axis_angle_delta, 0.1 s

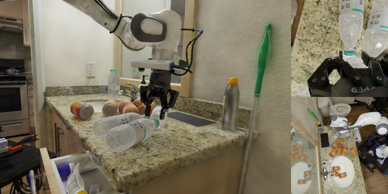R 272 -641 60, -15 8 -99, 21 98 5, 51. Camera -294 -838 211, 92 38 -15, 38 -92 3

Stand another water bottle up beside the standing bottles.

position: -0.3 -0.3 -2.6; rotation: -0.95 0.30 0.00 2.6; gripper: 5.2
